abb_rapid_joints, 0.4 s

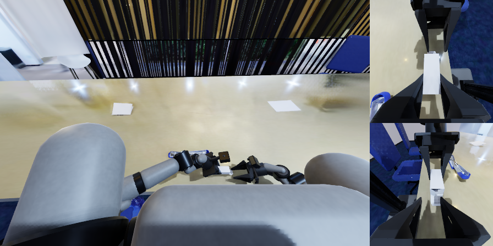R joints 23 63 -9 -98 24 -34 -71, 309 -183 61, -1 94 -35, 100 0 -2, 40. L joints -5 35 -57 -118 -12 33 -38, 323 -106 69, -1 -70 -71, -100 1 1, 31. Torso joints 695. Base. Camera 65 60 672, 69 0 -72, 0 -100 0
T_ROB_R: MoveAbsJ [22.7,63.1,-8.9,-98.5,23.8,-34.1,-70.8], vmax, fine, tool0;
T_ROB_R: g_MoveTo 40.0;
T_ROB_L: MoveAbsJ [-4.9,34.8,-57.3,-117.7,-12.4,33.5,-38.5], vmax, fine, tool0;
T_ROB_L: g_MoveTo 31.0;
Set_torso [694.8];
Set_base [0.0,0.0,0.0];

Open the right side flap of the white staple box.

T_ROB_R: MoveAbsJ [22.9,62.9,-9.3,-99.8,23.0,-33.5,-69.7], vmax, fine, tool0;
T_ROB_R: g_MoveTo 39.7;
T_ROB_L: g_MoveTo 21.5;
